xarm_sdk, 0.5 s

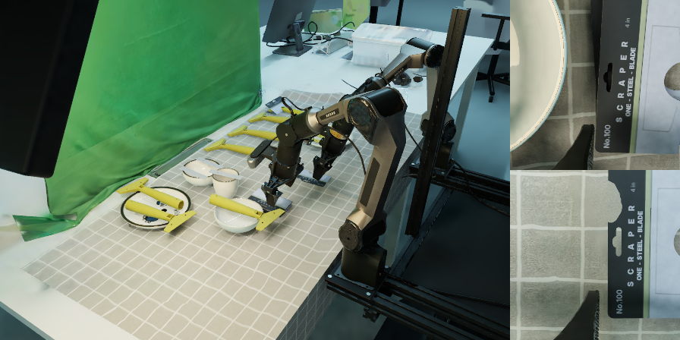R 238 4 49, 30 0 -95, 8 -100 3, 84. L 269 199 61, 23 -16 -96, -1 -99 16, 84. Camera -250 1087 746, 48 -71 -52, -83 -56 0
right.set_servo_cartesian([237.6, 4.0, 48.8, 178.3, -17.4, 5.1])
right.set_gripper_position(718)
left.set_servo_cartesian([269.2, 199.1, 61.3, 170.5, -13.0, 1.6])
left.set_gripper_position(719)

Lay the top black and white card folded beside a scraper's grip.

right.set_servo_cartesian([244.2, 4.7, 21.9, 178.7, -17.9, 4.7])
right.set_gripper_position(715)
left.set_servo_cartesian([273.7, 198.2, 32.7, 170.9, -14.5, 0.1])
left.set_gripper_position(722)
